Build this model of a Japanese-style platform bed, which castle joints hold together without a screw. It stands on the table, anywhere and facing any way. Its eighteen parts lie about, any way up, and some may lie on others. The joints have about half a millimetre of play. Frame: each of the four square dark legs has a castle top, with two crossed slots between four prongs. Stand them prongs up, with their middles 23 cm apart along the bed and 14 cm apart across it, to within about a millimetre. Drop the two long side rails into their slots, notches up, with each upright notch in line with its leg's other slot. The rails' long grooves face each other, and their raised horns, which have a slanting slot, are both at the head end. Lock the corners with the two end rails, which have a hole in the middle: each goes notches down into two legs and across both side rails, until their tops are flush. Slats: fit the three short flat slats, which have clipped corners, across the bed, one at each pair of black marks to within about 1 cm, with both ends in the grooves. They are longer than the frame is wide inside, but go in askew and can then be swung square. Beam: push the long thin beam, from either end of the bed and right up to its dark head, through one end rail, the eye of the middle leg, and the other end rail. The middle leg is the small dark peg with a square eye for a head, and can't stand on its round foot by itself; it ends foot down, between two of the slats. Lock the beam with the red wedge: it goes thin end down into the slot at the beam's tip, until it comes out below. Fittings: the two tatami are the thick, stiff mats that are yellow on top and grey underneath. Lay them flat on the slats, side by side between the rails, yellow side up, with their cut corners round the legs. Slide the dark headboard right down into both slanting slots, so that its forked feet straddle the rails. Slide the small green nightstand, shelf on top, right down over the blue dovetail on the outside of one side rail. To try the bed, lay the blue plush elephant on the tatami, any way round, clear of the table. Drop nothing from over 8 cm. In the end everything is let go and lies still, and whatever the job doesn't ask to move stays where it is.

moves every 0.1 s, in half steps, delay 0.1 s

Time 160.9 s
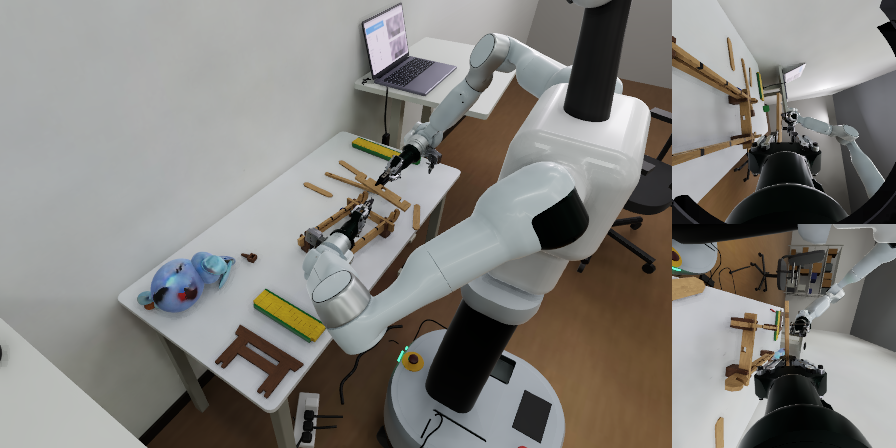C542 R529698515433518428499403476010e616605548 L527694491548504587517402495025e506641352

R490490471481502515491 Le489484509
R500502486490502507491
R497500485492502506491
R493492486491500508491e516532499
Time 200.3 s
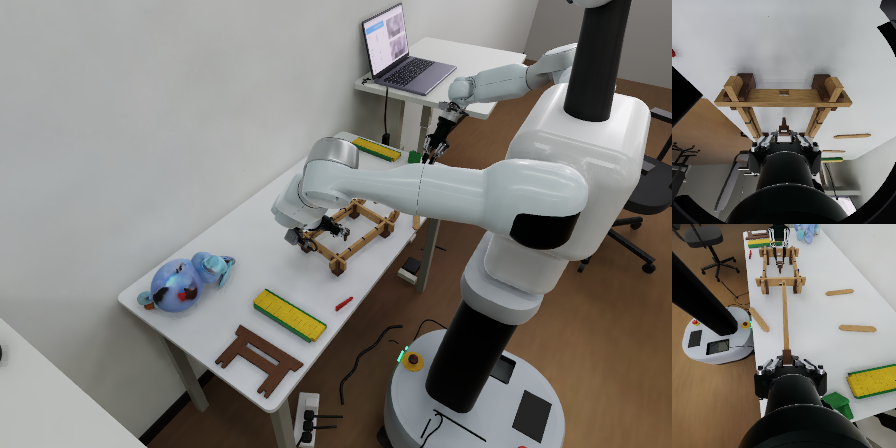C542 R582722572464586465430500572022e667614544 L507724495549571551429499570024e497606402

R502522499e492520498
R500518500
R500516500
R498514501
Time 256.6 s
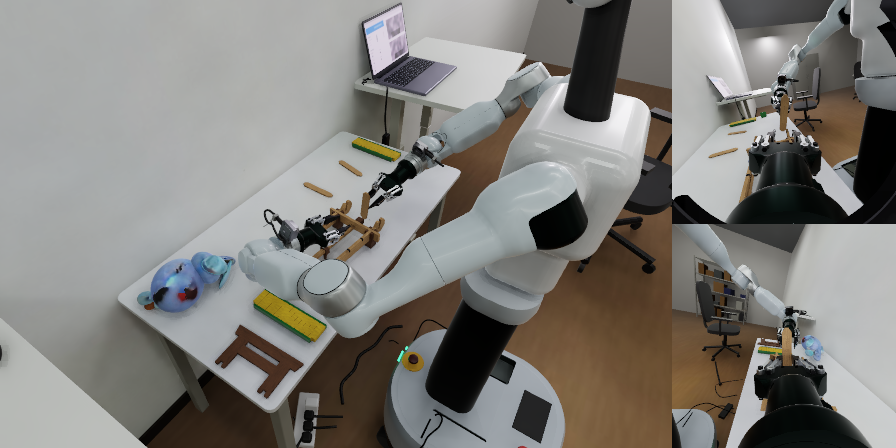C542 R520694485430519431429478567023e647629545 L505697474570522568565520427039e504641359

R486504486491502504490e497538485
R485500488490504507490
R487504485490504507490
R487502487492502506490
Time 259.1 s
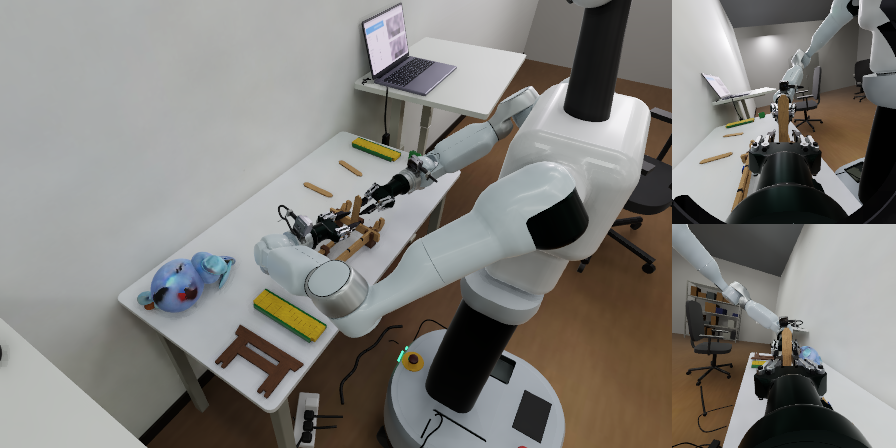C542 R514695480426503433434482573023e644643539 L513700482570522568565520427039e505644362

L498500501499500498460
L497500499499500498460
L497498499500500500472
L499500498500500500477
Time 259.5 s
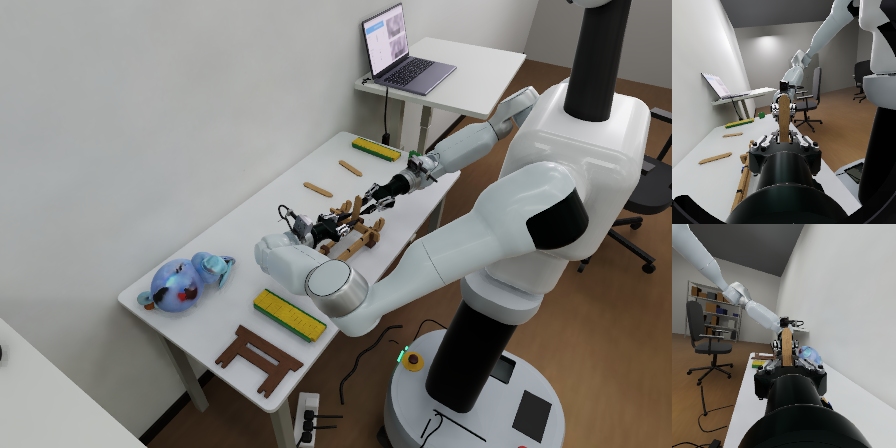C542 R514694479426503433433482572023e644643539 L513700482570522568565519427023e505644362

L497500499500500500477
L499500498500500500477
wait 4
R498500501500500500516
R498500501500500500516
R500500500500500500514
hold
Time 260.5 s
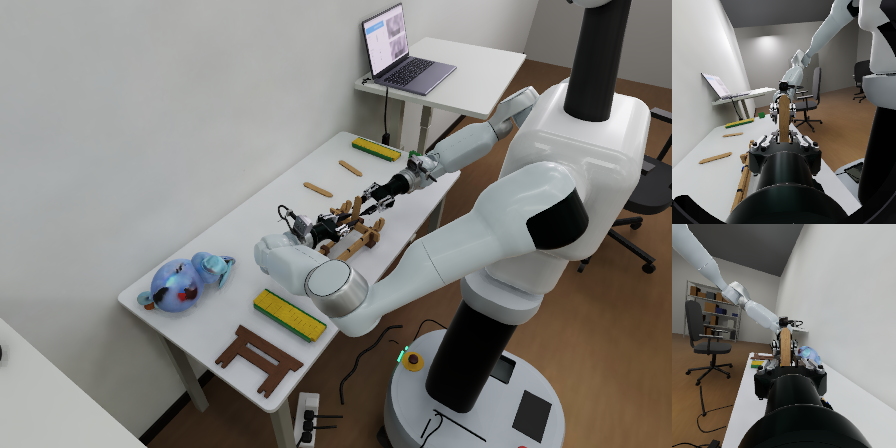C542 R514694480426502433434482573034e644643539 L513700482570522568565519427023e505644362

hold
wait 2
R513500508
R522500519
R518502519
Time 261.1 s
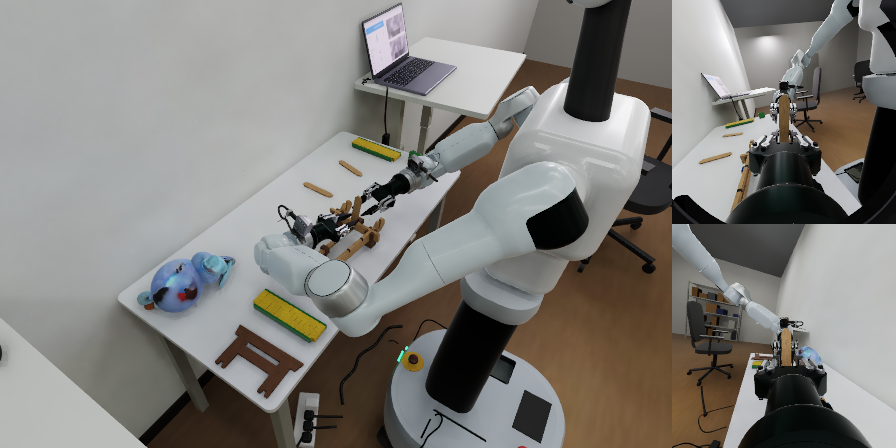C542 R515694480426502432433482572038e645643539 L513700482570522568565519427023e505644362

R517502518e528512491
R517500515e530516487
R517502518
R516506513
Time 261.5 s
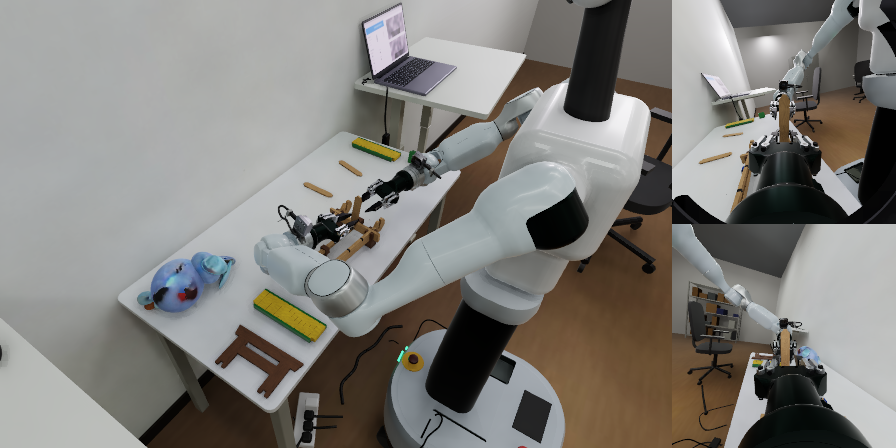C542 R517693483426502433433482572038e649644538 L513700482570522568565519427023e505644362

R513502513
R513500513e520510491
R514500514e523514487
R511502512
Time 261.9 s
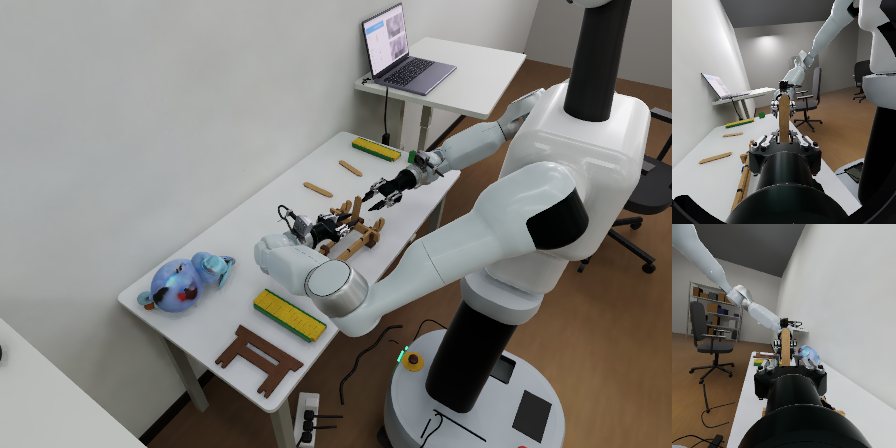C542 R520694485426502432433482572038e652644538 L513700482570522568565519427023e505644362

R509506506
R502504503
R501502504
hold
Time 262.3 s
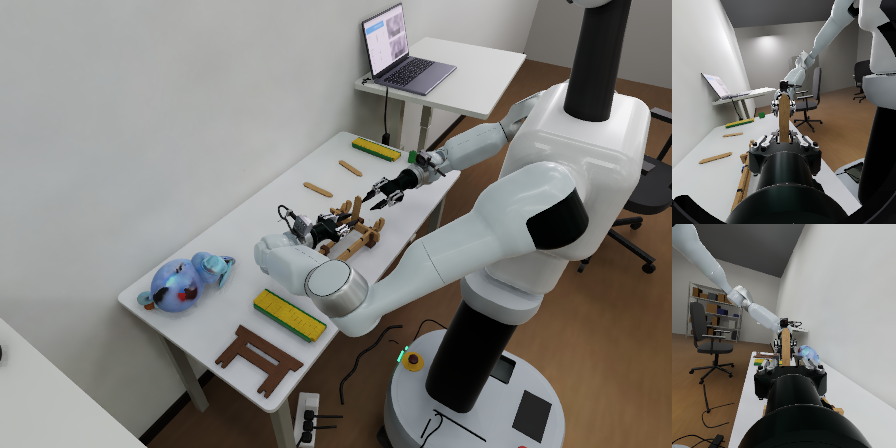C542 R521694486426502433433482572038e654645537 L513700482570522568565519427023e505644362

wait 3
R505506525498508494500 L489506498495506513490
R506512549498516487500 L479510495490510528490
R497518560498524479500 L471504496488512537490
R481518558499528477500e532490498 L473506492487514535490
R475518553498530475500e527494497 L472508490489514534490
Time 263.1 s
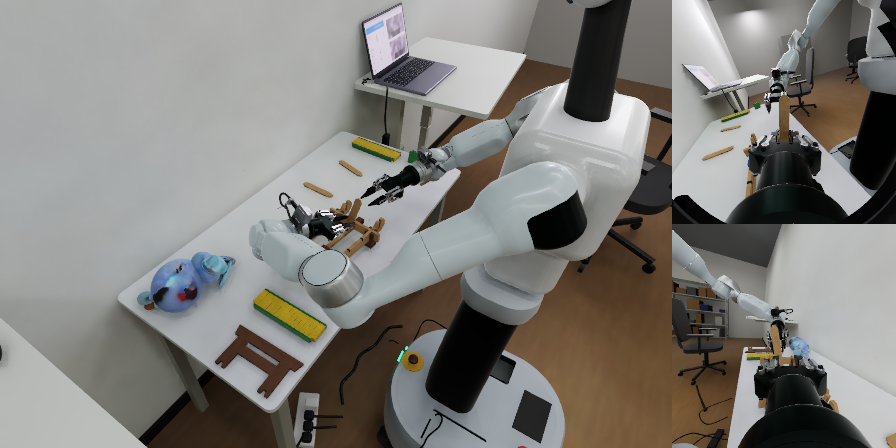C542 R520697496419510443442490581038e658642537 L509702481569540561555525421023e502639364

R474518551496530476500 L473510492489514534490
R475520548496528476500 L474508491487512535490
R472516552497530478500 L473506492487512535490
R470512552497530478500 L474506491489514534490
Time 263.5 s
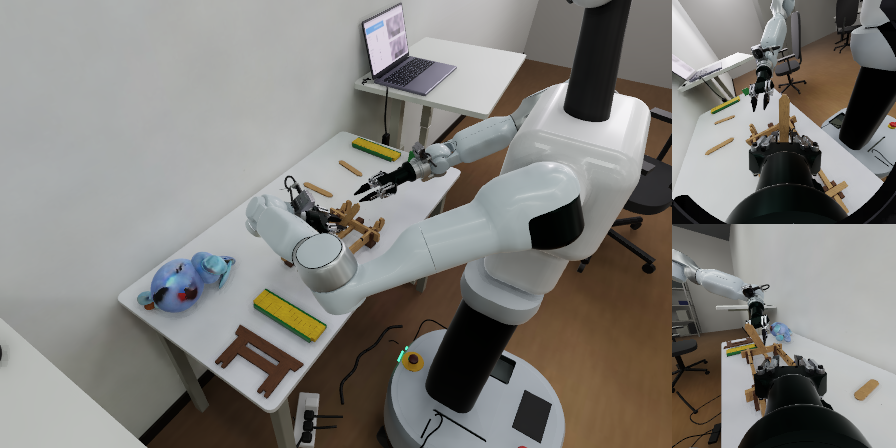C542 R515703508411526462461501592038e661641537 L504705479561562550541530414023e499632365

R470514549498528475500 L473508492489514534490
R469512550499528477500 L477508494488514532490
R466508549497528478500 L477508494489514534490
R465510545495528479500 L476508492487514535490
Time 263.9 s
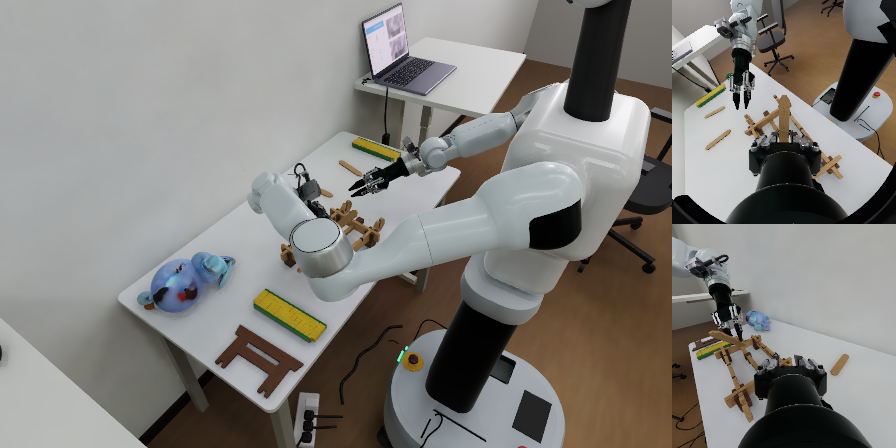C542 R510708520411542481483508598038e659640538 L498707477548579539525530408023e496625368

R462508547497528478500 L476508492486514533490
R462512545497528478500 L477508494488514532490
R458508545497530481500e452534489 L477508491489514534490
R461514546497530478500e443536487 L477508491487514535490
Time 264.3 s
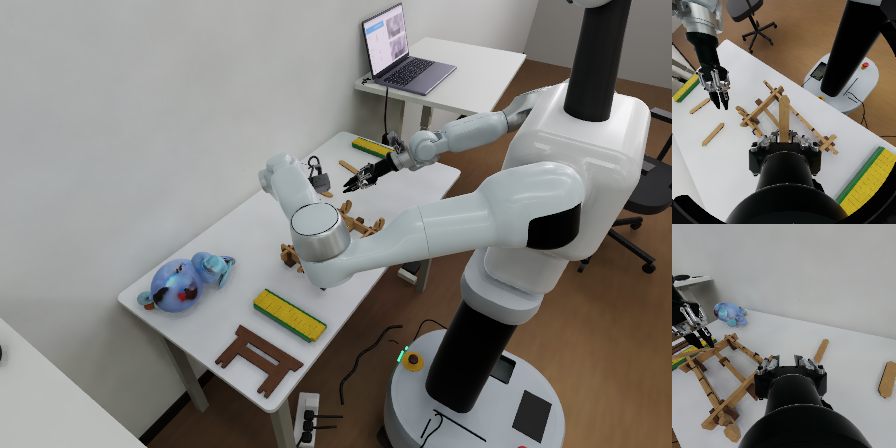C542 R504713532418558499506511599038e652643538 L492709476530591527510526404023e495621371

R459516542495528479500 L479508495487516535490
R457516543495528479500 L478508493486516533490
R456516546497530478500 L476510490486514533490
R455514545497530478500e403504495 L476510492488514532490
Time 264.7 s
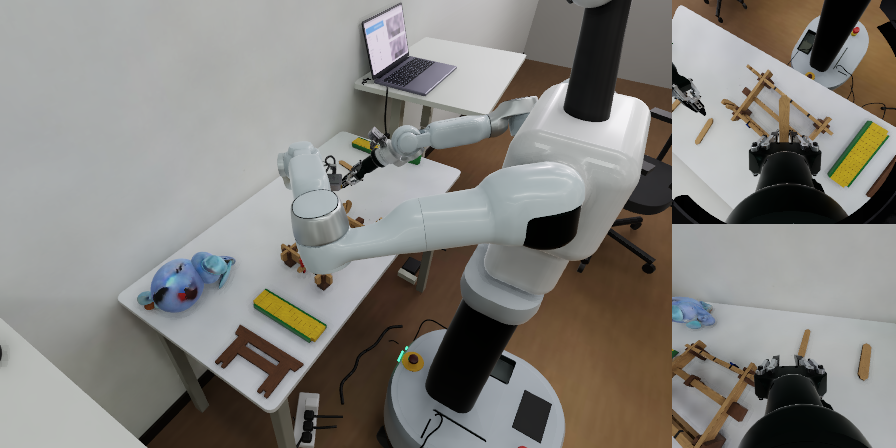C542 R500718542430570513527510596038e642649536 L487711475511598518496518402023e494617374

R455514540495528479500e397492497 L479510490488514532490
R457512543497526478500 L479510490488514532490
R461510536498522482500 L486510493489512527490
R466508521498516487500e423480494 L489510495492508520490
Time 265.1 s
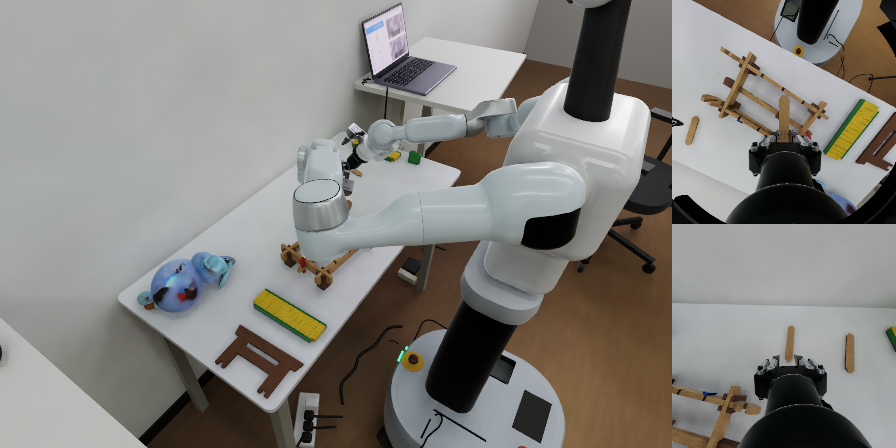C542 R494723554449582526551504586038e623649534 L481713473487599509483507402023e494614379

R476514511499510491500e443472502 L491514494495506513490
R482514512501506494500 L494518494496504508490e499492513
R489516509499504496500 L495520496e501492512
R492516503499504496500 L493516497498500504490
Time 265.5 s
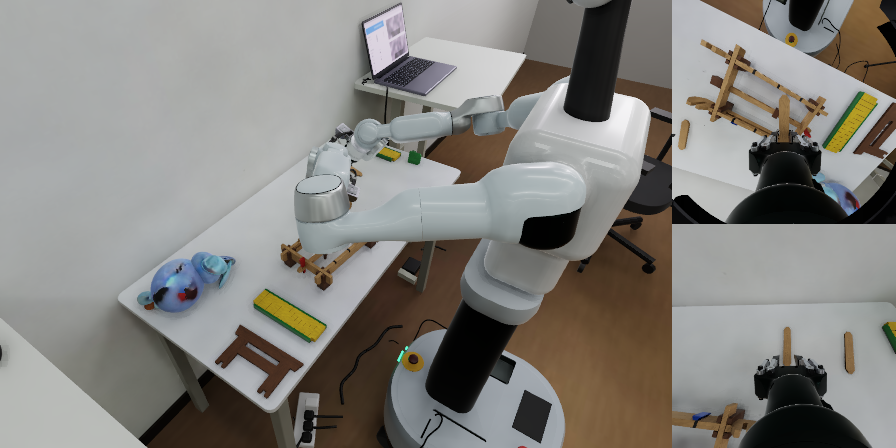C542 R490726557456585528557502582038e613646533 L481716473479598506479502402023e494614382

R493514500e477474508 L491514497
R493514500501502497500e476468511 L493514497498502504490
R497508509 L494514494
R495506511502502496500 L495514496499500503490
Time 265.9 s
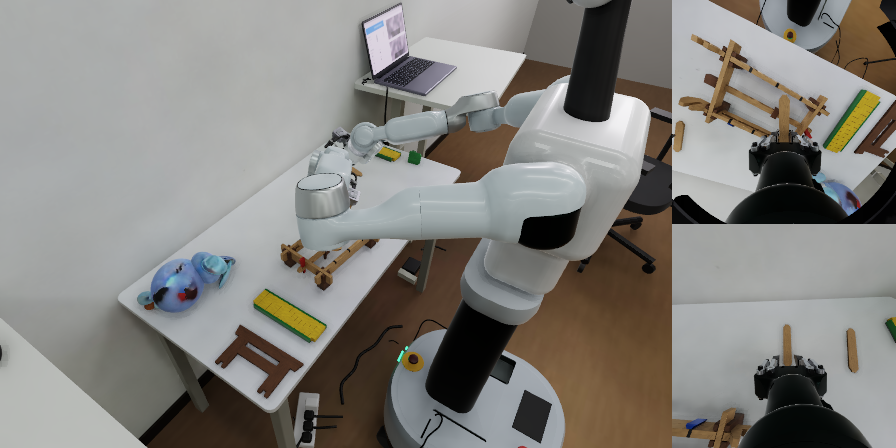C542 R490730558459586529559502581038e609643534 L480718472477597506478500402023e494614383

R494508499 L496510498
R495504496e489482505 L498506497
R497500495e493482507
R499496503 L496500498
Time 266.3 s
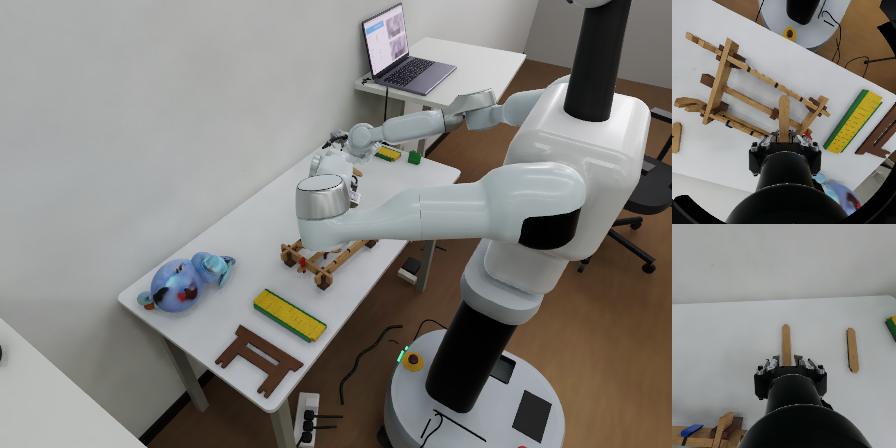C542 R489731558460587529560501580038e607642534 L480720472476597506478500402023e494614384

R501496504 L496500498
hold
hold
hold
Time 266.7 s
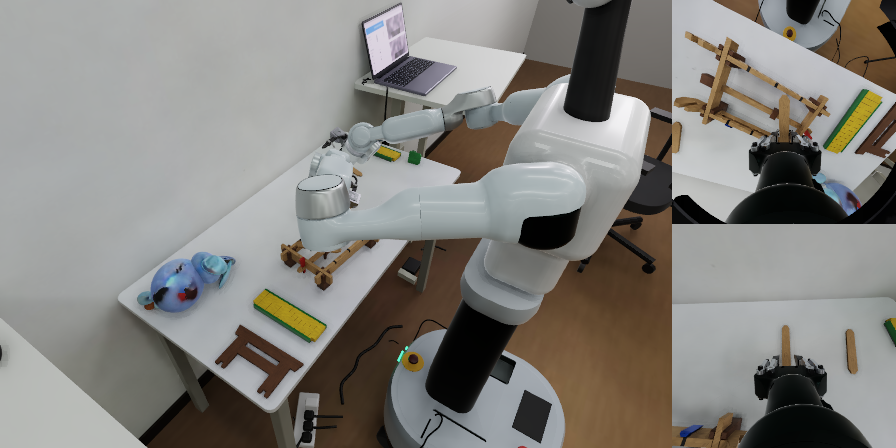C542 R489730559460587529560500580038e607641534 L479720472476597506478500402023e494614384

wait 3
L497512499
L497520499499500498490
L502520499
L504514502
L505514504
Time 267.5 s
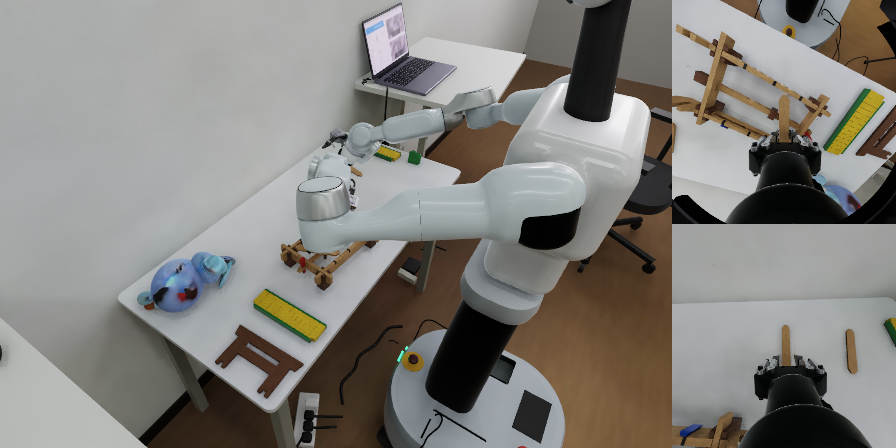C542 R489730558460587529560500580038e607641534 L478722472476597505479500402023e494616384

L504516502
L504514502500504500490
L504512502
L505508504500506500490
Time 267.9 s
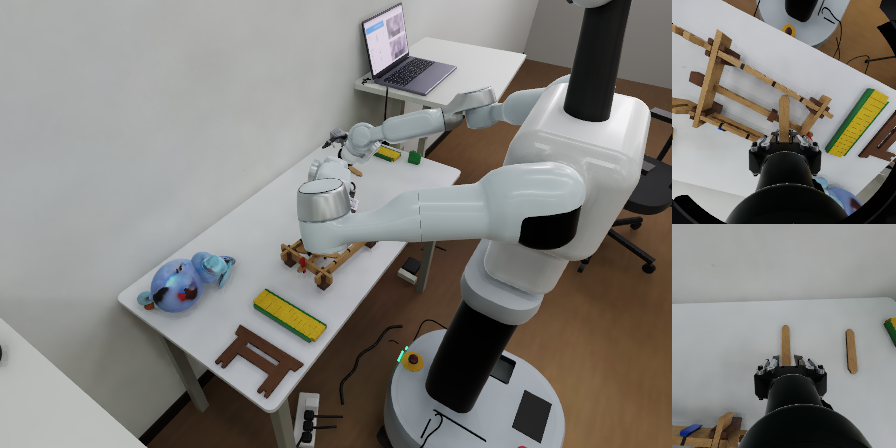C542 R489730558460587529560500580038e607641534 L478725472476597505477500403023e495617384

L503504505500508500490
L503500505500510500490
L502498503500510500490
L502500503500508500490
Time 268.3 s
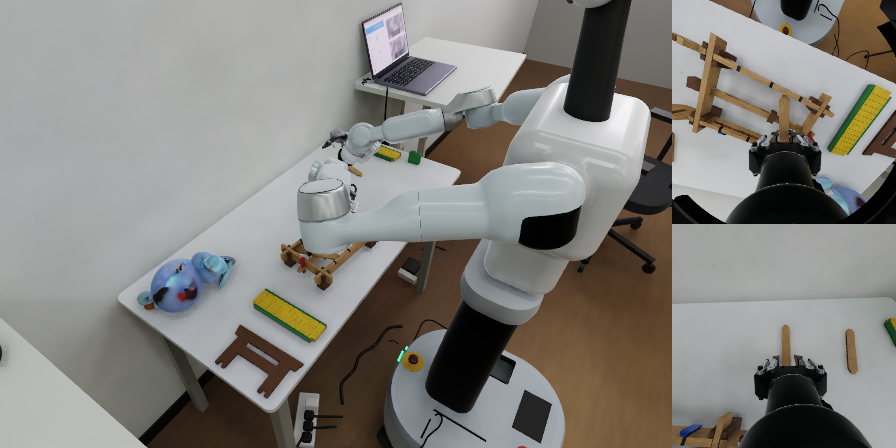C542 R489730558460587529560500580038e607641534 L479726472476597506472499404023e495617384

L504500502500508500490
L504500502502510499490
L504500502501512497490
L504500502499512498490
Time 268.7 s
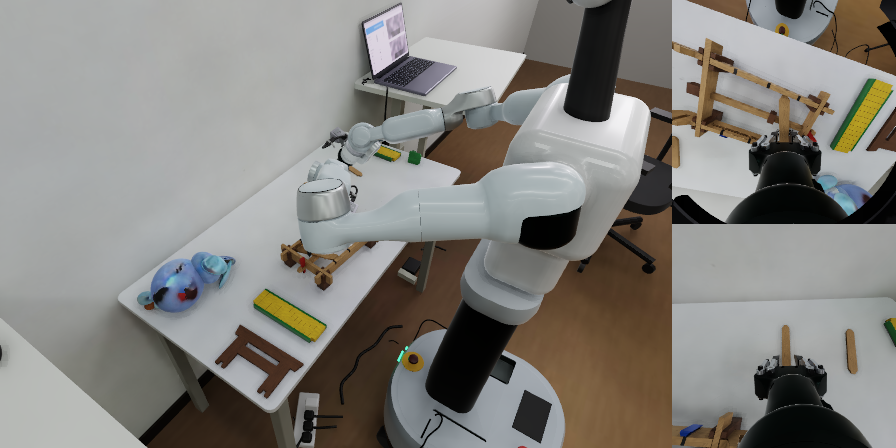C542 R489730558460587529560500580038e607641534 L479726473477597508466500406023e494616384

L502500503500512500490
L499500503500510500490
L502502503500510500490
L502502503500512500490
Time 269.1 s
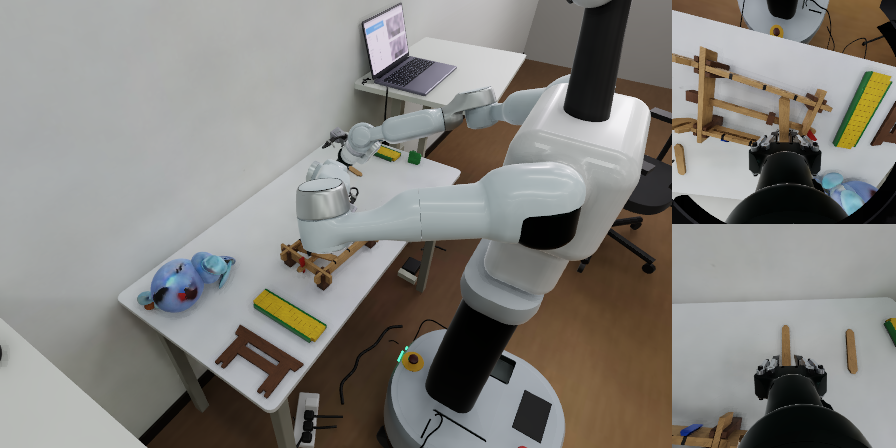C542 R489730558460587529560500580038e607641534 L479726473478597509459499409023e494615383

L504502502500512500490
L506502501502506499490
L506502501
L506502501
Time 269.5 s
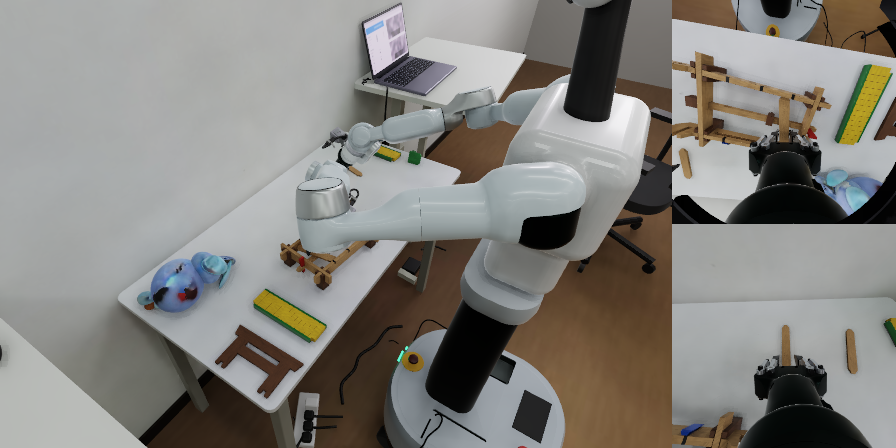C542 R489730558460587529560500580038e607641534 L478726473478597511454499411023e494615383

L506502501
L506502501
L506502501
L504502502
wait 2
L503502501500508500490
L502502503500516500490
L503502501500518500490
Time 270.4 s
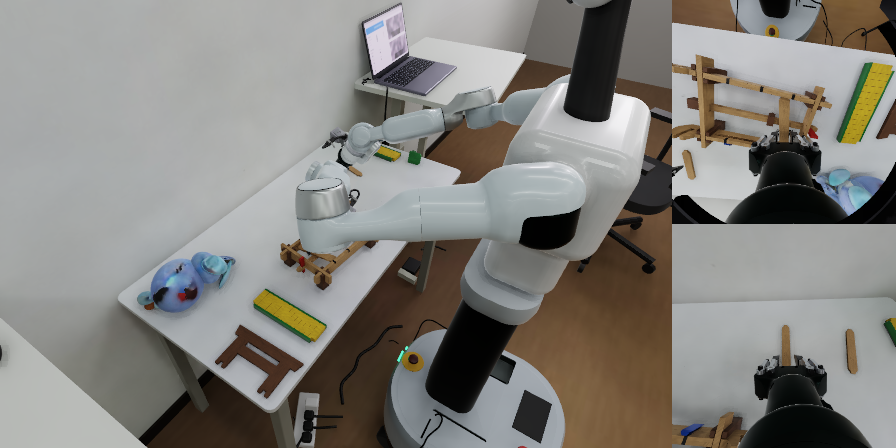C542 R489730558460587529560500580038e607641534 L479726474479597512450500413023e494615383

L500502500498518501490
L499502498497518499490
L499502498497516499490
L500502500500516500490
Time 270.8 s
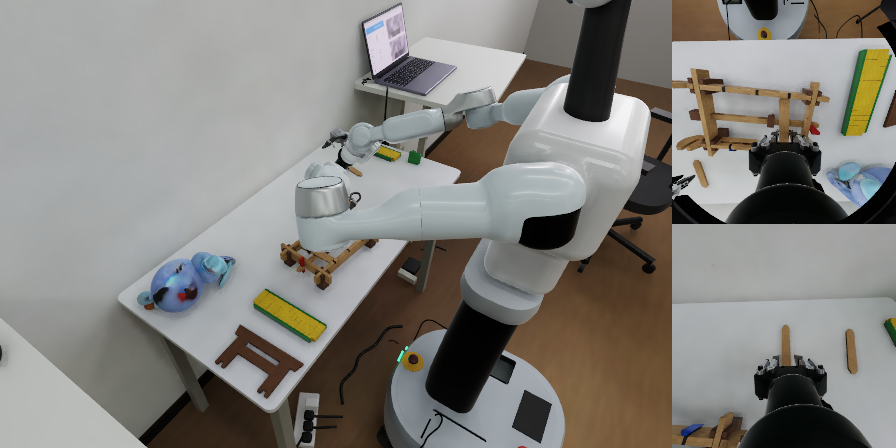C542 R489730558460587529560500580038e607641534 L479726475480597514441500420023e494613382

L499502498500518500490
L497502495498510501490
L497502495
L497502495498500501514
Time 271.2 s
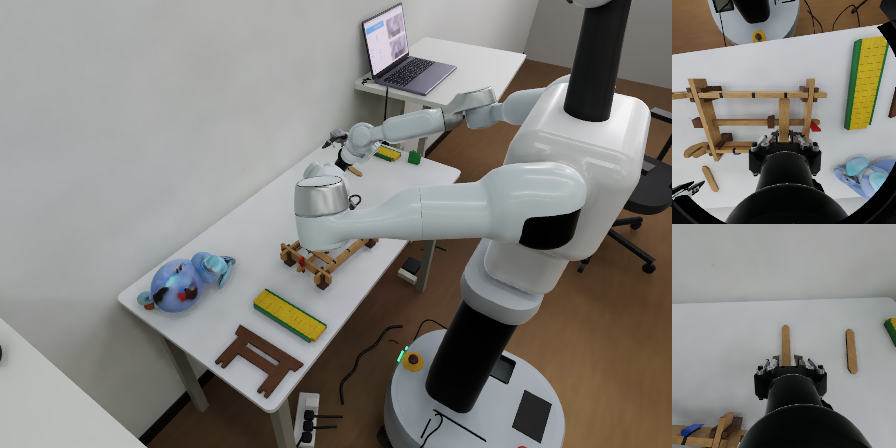C542 R489730558460587529560500580038e607641534 L480726475482597517433500426023e494612382

L497502495498500501508
L497502495498500501507
L497498499
L497496502
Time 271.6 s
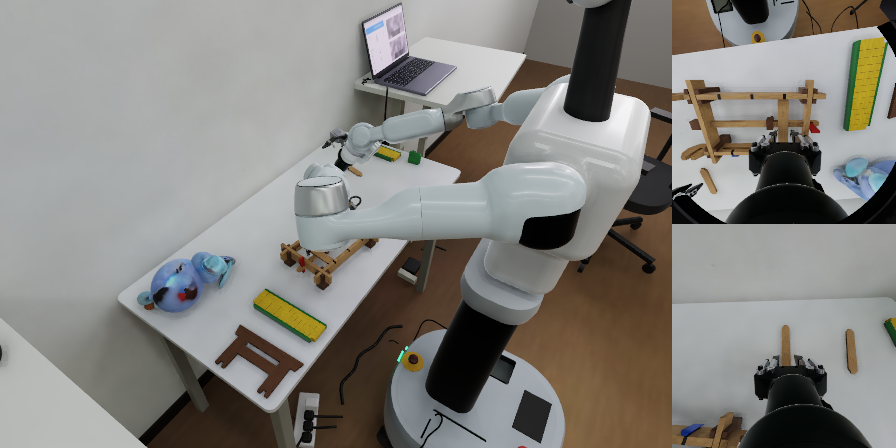C542 R489730558460587529560500580038e607641534 L480726474482597516433499426030e494613382

L497496502
L499496503
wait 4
R495514503 L502484499
R492530506 L506466498
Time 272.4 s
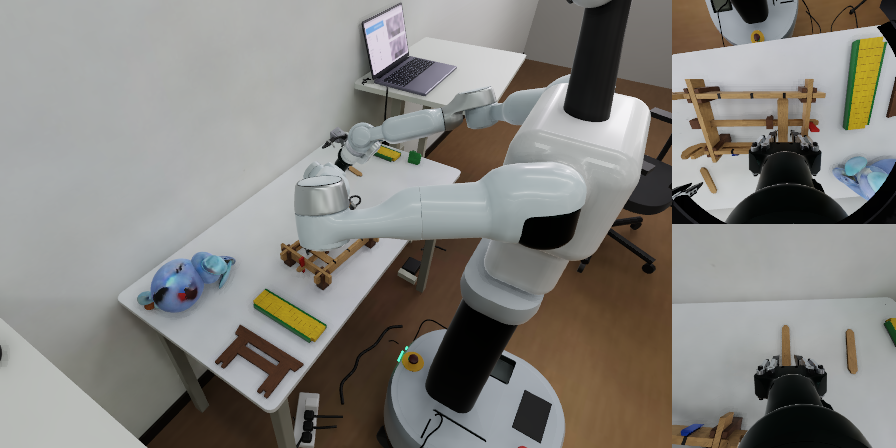C542 R489731559460587529560500580038e606641534 L480726475482597516432499426030e493612382

R491536504 L505456497
R493534500 L505460497
R494522499e482488498 L502474496
R497514499e485482503 L501478497
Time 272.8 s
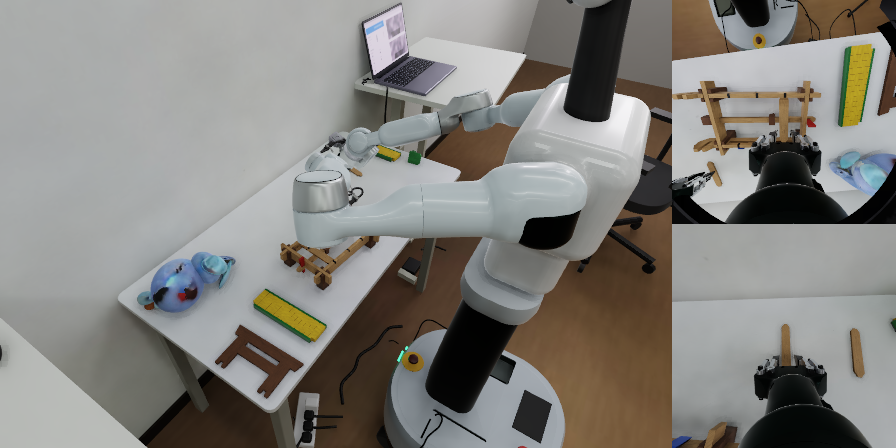C542 R487736560460587529560500580038e604642532 L481719474482597516433499426030e493609380

R495504503 L499480496
R492502503 L499480498e499476498
R494504499 L499482498e498476501
R496504498 L497484499
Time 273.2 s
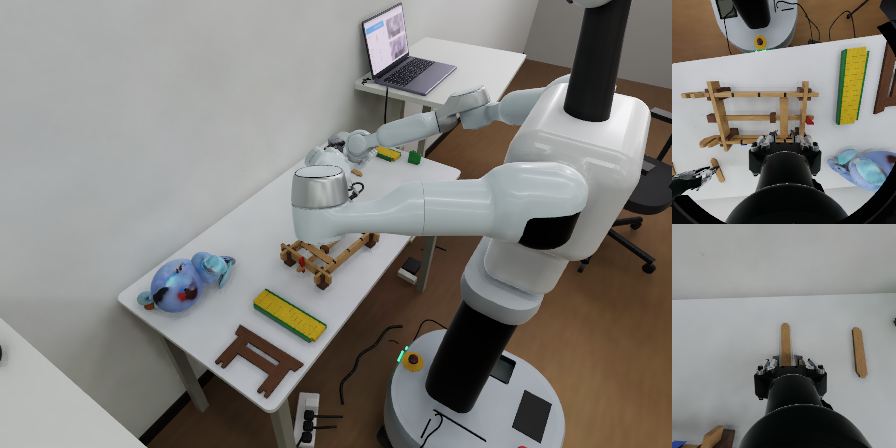C542 R487738560460587529560500580038e602640532 L481714474482597516433499426030e493605379

R497504499e492486503 L500486500
R497506499e491484504 L501488497
L501490497
R496498501 L498494497
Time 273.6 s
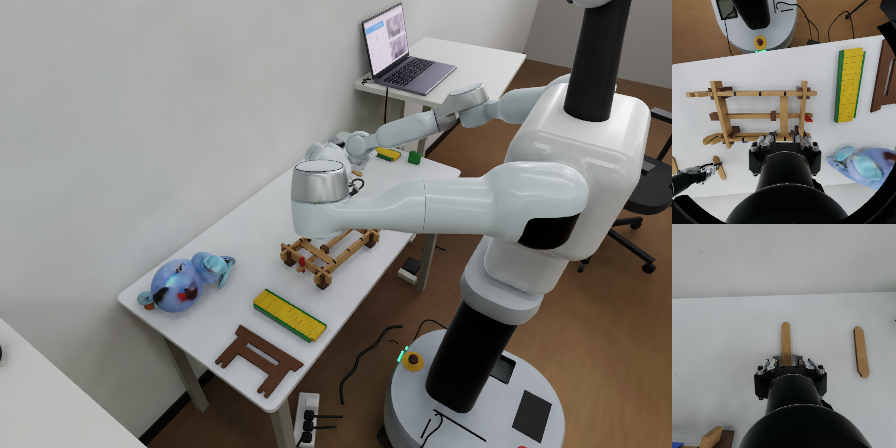C542 R487739560460587529560500580038e601638533 L481712474482597516432499426030e493603379

L498500497
R498500497498500501462
R499500498498500501462 Le500490500
R500500500500500500474 Le500490500
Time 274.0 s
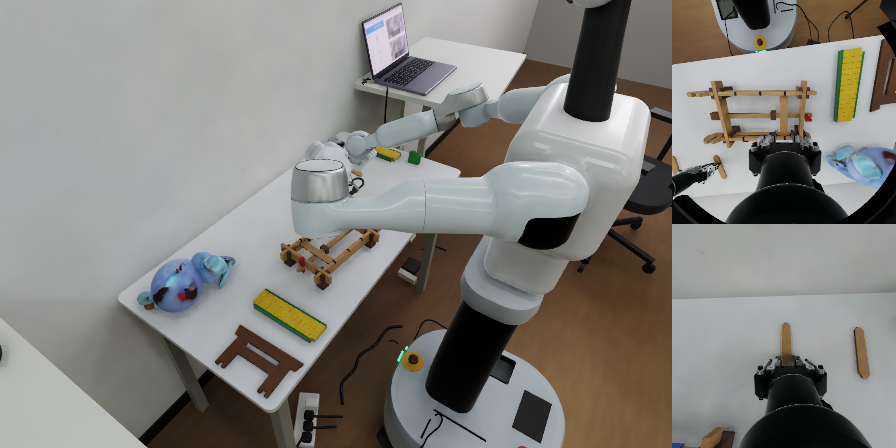C542 R487739560460587529560500580026e601638533 L481711474481597516432499426030e493603379

R501500502500500500478
R501500502500500500478
R500500500500500500478
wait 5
R501474494 L505492472
R504446488 L510484443
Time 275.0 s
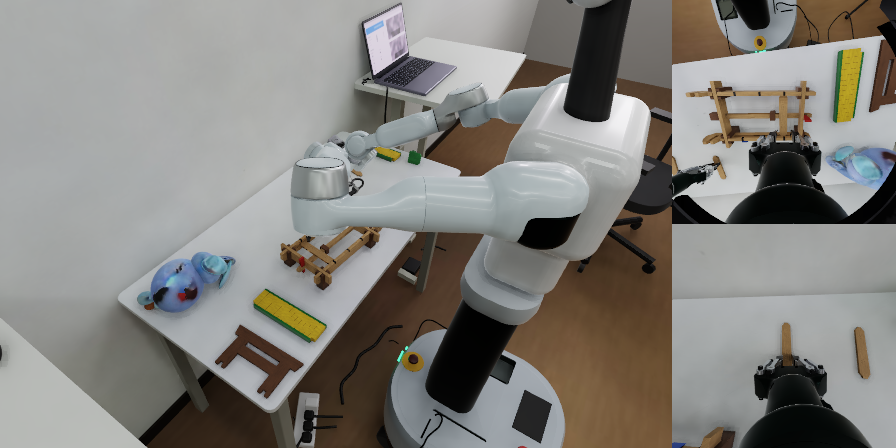C542 R487738560460587529560500580023e601637533 L481711473482597516432499426030e493601378

R499442488 L509486441
R502450474501492502490 L511494442
R510458454501488502490 L513500433
R513458441500486500490e524466525 L512504422
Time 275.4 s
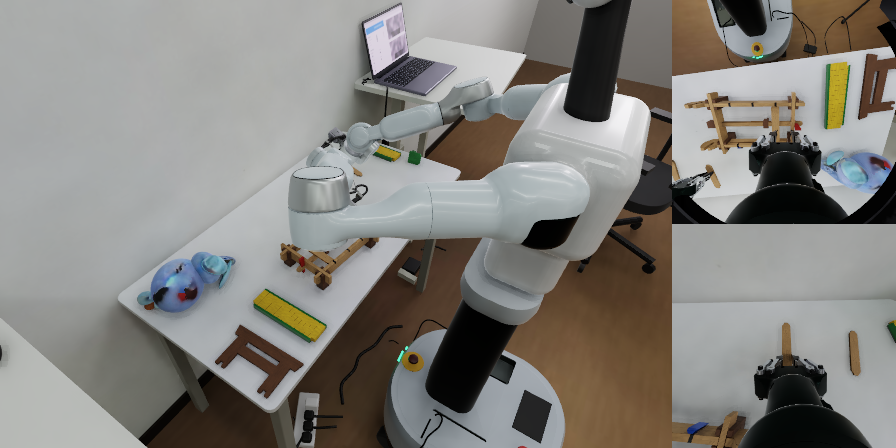C542 R488729555459587528557500582023e604634536 L483709462481597516433499426030e493599368

R510474464500492500490e512468518 L512502453
R508470468501492502490 L512502453
R513464455500490500490 L510504440
R514460438500486500490 L512508422
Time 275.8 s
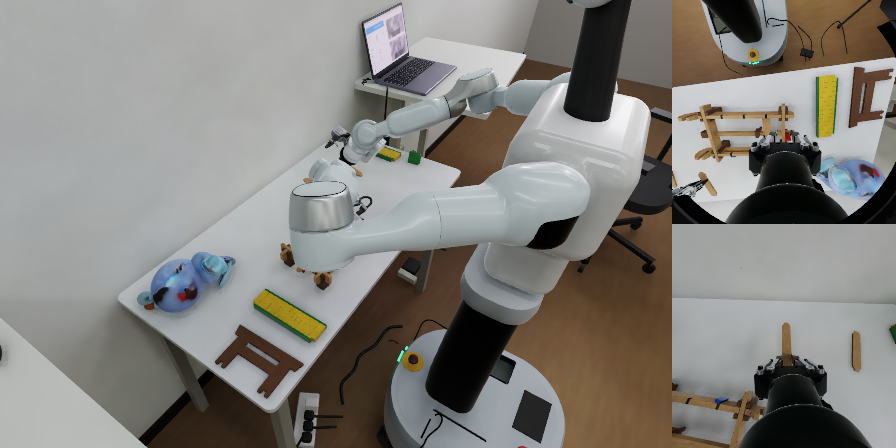C542 R490723546457587525552501586023e608630540 L485710451481597516432499426030e494599357

R509472463500490500490 L512506453
R510474462500490500490e506470513 L511504456
R514468452500490500490e506464513 L510504447
R512458439503486501490 L511508430
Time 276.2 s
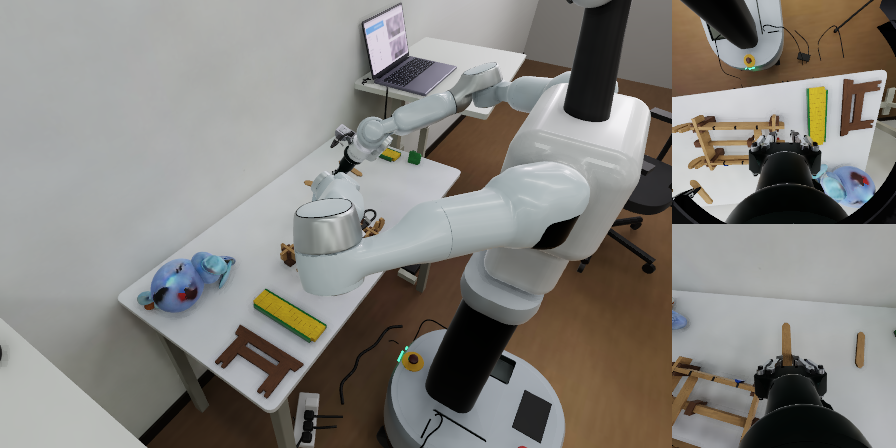C542 R492717537456587522545501589023e610626542 L486711440481597516432499426030e497599347

R513466436501486502490 L511504459
R517480428500484500490 L507500486
R520488429499484498490
R519494427500484500490e495482503
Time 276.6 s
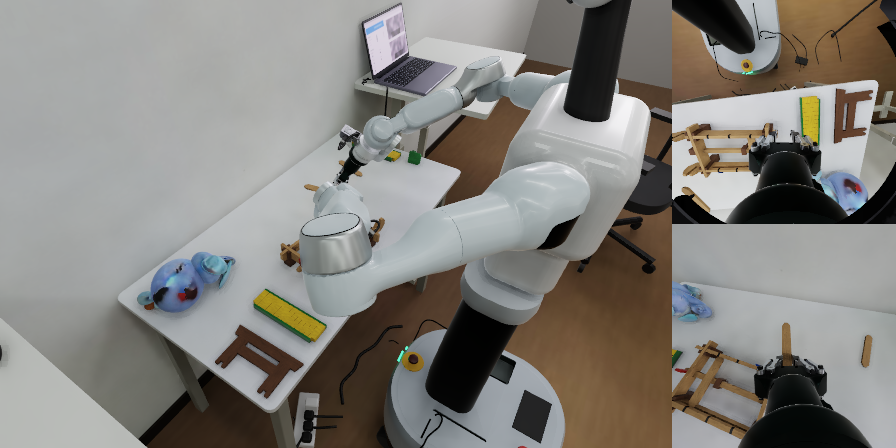C542 R495711524453587517536501593023e611623543 L488711433482597516433499426030e500598340

R519498427500486500490e492482503 Le497488507
R519502424502484499490 Le497486507
R515502422500482500490
R516506420500482500490
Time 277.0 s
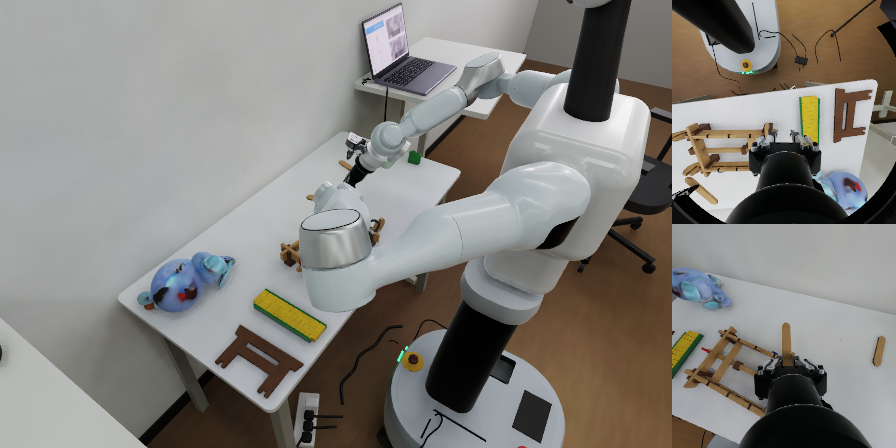C542 R498711510452587513527500596023e610621543 L488711433481597516433499426030e500597340

R519510420499484498490
R519512417499484498490
R516510424500484500490e478494493
R516508434500486500490e479492495
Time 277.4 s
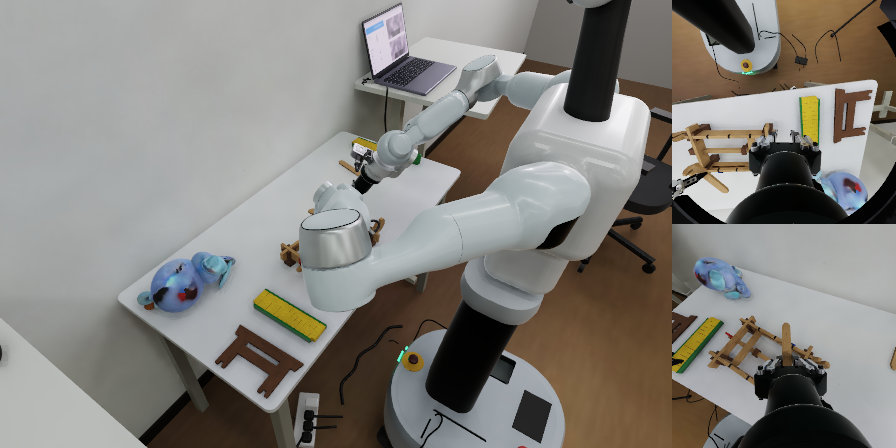C542 R501712496451587508516501599023e608622542 L488711433482597516433499426030e500597340

R511504449500488500490
R506512462500492500490
R505520472 Le497488507
R507524478500496500490 Le497488507
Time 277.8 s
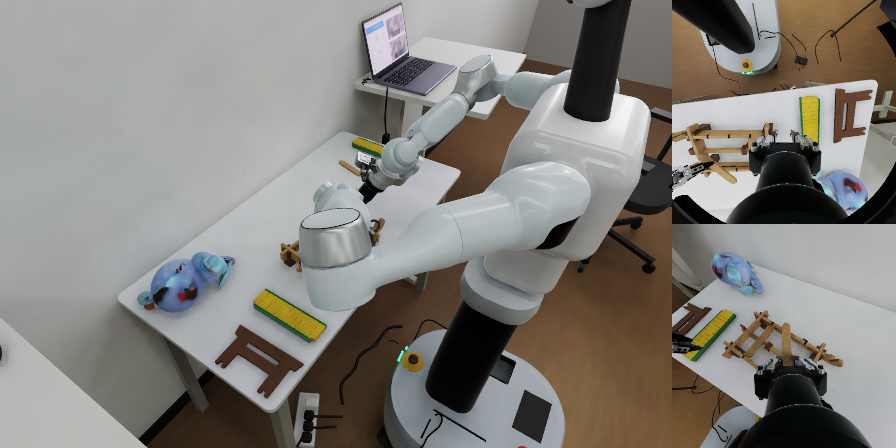C542 R503714487450587504510501599023e606622541 L488711433482597516433499426030e500597341

R504520485
R505518487499496498490e488496496
R504516488e488492496
R502514492
